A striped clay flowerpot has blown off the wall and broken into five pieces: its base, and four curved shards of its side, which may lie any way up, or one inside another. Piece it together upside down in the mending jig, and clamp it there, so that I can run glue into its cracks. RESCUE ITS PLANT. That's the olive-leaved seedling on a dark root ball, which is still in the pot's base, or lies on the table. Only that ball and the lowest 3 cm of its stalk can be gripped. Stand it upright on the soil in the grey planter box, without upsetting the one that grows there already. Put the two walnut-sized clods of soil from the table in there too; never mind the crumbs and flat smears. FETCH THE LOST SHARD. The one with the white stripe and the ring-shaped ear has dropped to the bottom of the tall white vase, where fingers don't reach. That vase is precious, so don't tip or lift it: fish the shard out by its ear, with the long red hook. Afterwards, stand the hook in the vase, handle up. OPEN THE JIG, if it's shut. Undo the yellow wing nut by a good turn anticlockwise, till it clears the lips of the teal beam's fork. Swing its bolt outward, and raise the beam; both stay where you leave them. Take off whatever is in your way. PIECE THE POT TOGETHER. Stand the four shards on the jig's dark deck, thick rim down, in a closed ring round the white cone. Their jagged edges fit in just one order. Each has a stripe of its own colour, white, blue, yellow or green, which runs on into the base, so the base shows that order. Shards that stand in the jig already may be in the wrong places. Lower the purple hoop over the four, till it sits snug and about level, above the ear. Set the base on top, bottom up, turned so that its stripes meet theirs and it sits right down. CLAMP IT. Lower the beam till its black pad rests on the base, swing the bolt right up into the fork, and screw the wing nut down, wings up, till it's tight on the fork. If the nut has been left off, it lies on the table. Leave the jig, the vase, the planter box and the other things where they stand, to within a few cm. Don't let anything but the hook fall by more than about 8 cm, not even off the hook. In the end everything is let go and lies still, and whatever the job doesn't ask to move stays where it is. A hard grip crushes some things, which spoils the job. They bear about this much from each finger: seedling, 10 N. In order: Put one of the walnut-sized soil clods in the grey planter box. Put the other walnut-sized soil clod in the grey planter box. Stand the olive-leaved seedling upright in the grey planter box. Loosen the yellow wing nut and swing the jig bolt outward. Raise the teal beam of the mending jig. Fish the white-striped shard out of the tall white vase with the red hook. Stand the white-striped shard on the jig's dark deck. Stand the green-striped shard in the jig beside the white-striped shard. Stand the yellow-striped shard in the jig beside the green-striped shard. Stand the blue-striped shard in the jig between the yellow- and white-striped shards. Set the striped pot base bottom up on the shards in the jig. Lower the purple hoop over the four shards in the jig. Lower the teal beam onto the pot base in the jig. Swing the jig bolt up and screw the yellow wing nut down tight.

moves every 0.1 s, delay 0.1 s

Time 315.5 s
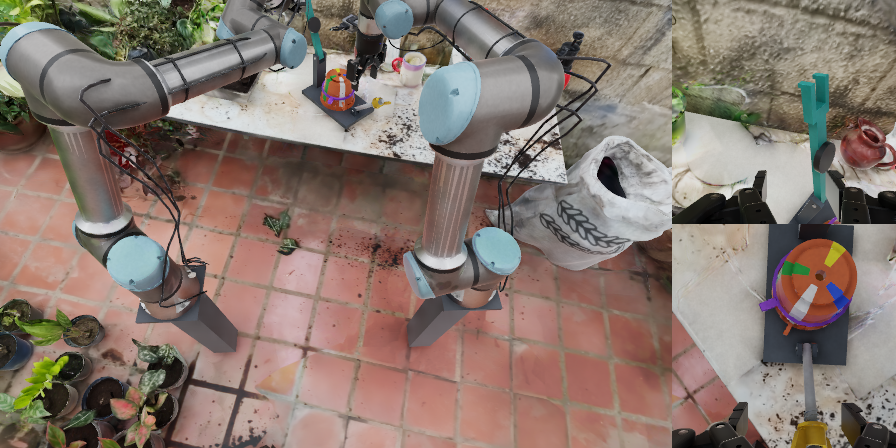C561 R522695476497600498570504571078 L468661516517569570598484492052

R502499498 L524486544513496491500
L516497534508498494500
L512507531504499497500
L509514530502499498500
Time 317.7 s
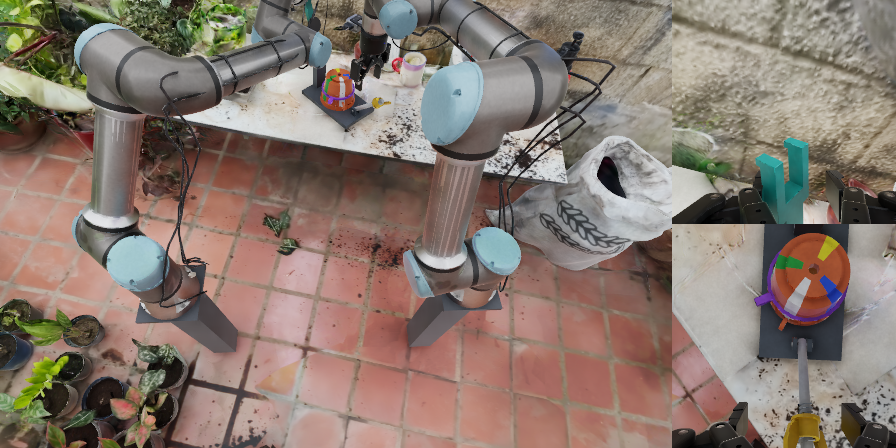C561 R526694477498600498570503571078 L480664540519556581597479491052

R571500539502500498500 L553495443508523533500
R574500540 L554501440509526537500
R575500541 L554510440510528541500
R576500542 L553516440511530543500
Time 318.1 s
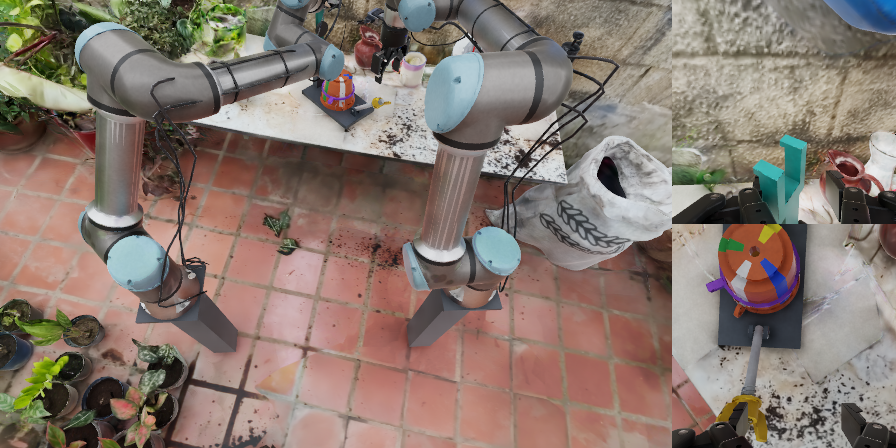C561 R542694486499600499570502572078 L493662527519556580596505473052

R564499535501500499500 L551525442512531545500
R553500529 L549532443512533547500
R535500519 L545540446512534550500
R522500511 L542546449513536552500
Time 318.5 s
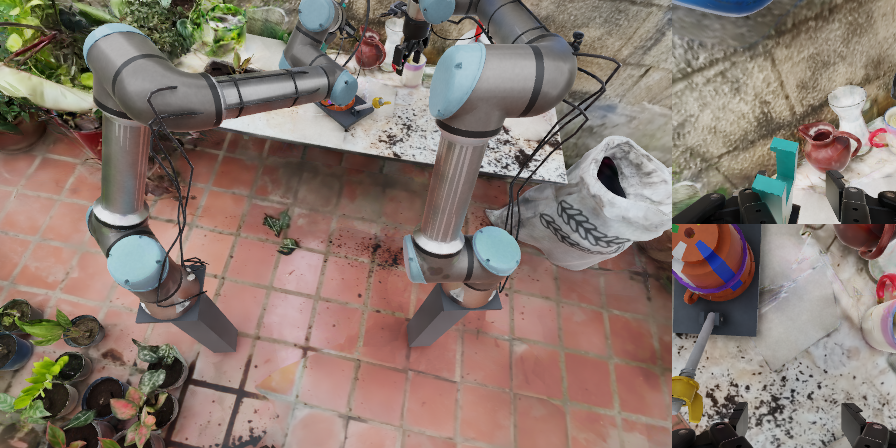C561 R558694495499600500570501572078 L505668514519556581578542453052

R512500506 L538553454513537554500
R506500503 L535560457514538556500
R503500501 L530567463514538555500
L525571467513537554500
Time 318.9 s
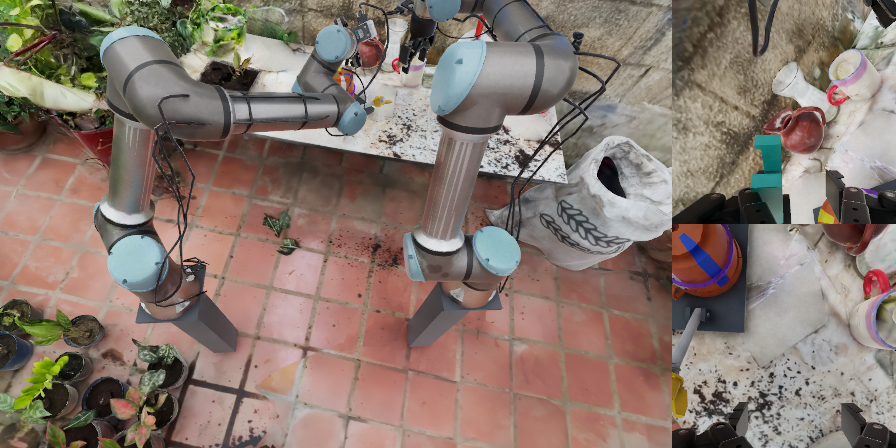C561 R562694497500600500570500572078 L514680503519556581535573441052

L519572474512534550500
L513572479511531546500
L508564485509526538500
L504557489508522532500
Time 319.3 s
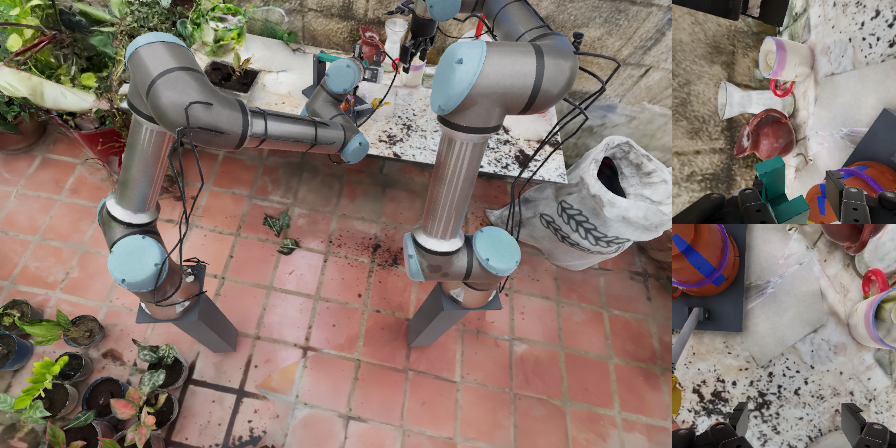C561 R562694497500600500570500572078 L519697496519556581484583447052

L502544493505516523500
L501533495504512517500
L500522497502507511500
L500513497501504506500
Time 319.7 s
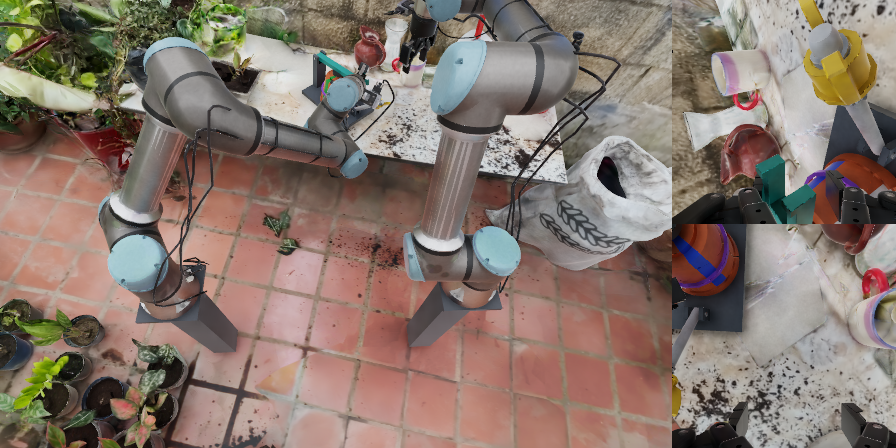C561 R562694497500600500570500572078 L520708495519555581459579455052

L500508498501502504500
L500504498
L500503498
L500502498
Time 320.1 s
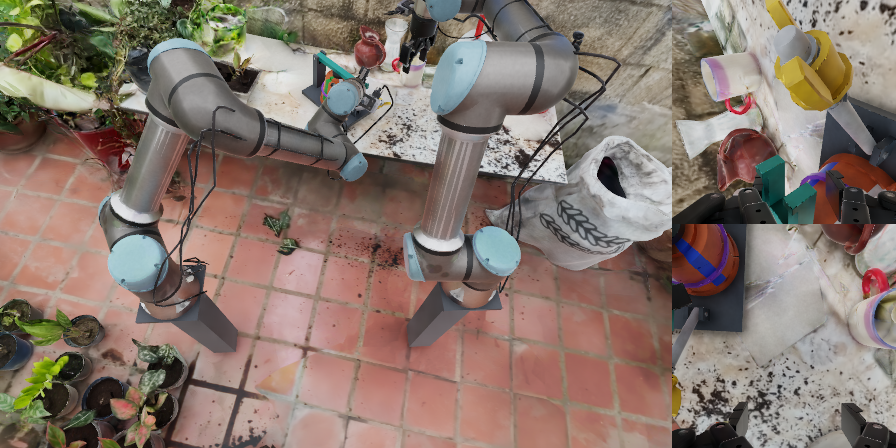C561 R562694497500600500570500572078 L520710494519555581455578457052

L500502498
hold
hold
hold
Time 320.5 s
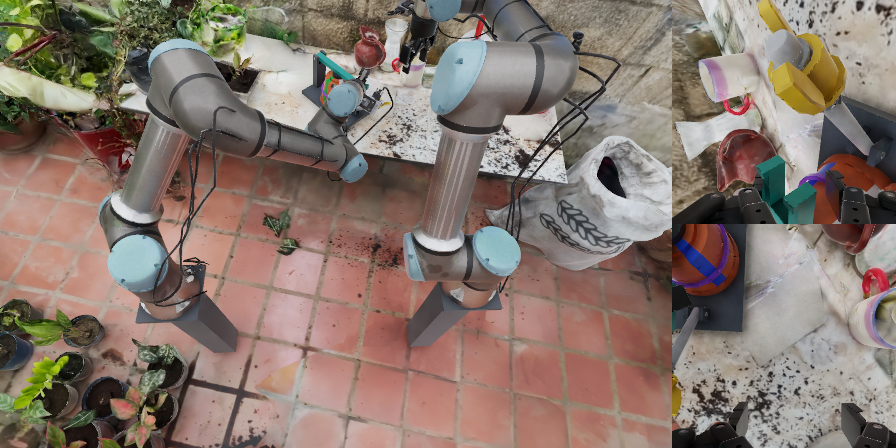C561 R562694497500600500570500572078 L520711494518555581454578457052

hold
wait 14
R498500497503477501468 L499491494
R496500493505455502468 L498482488
R494500489507434503468 L495473477
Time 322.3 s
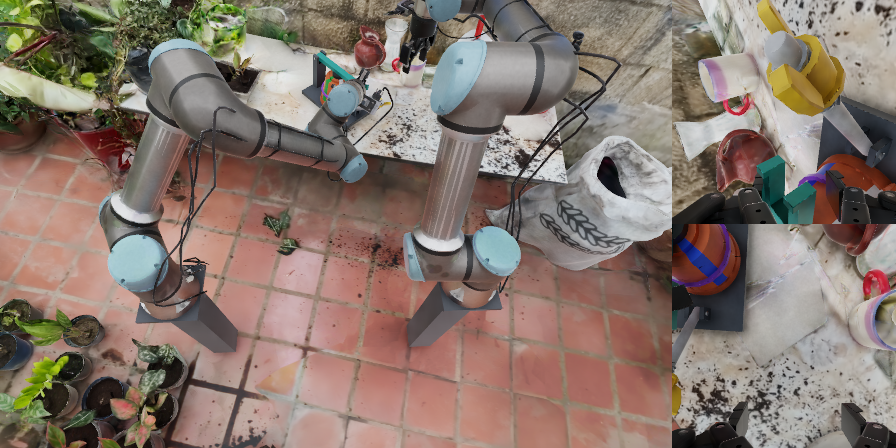C561 R562694497499600500566500575078 L520711494518556581454578457052

R493501487509420503490 L493466468
R493501486510413502477 L492468468
R492501485512410501492 L493473470
R492501485514407499500 L470478476
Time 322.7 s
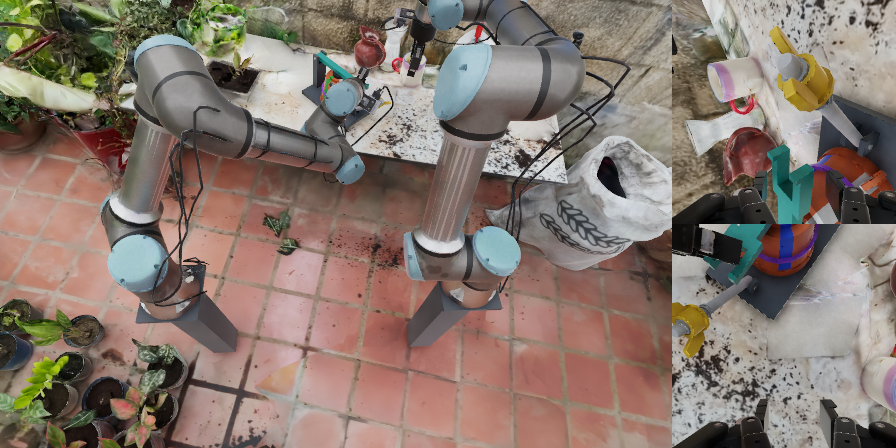C561 R560694494495600505513495599046 L519704487518556581454578457052

R492501484515405498500 L447481480
R491501484517403496500 L425483483
R491501483519401495500 L410483485
R491501483521399493500 L402484485
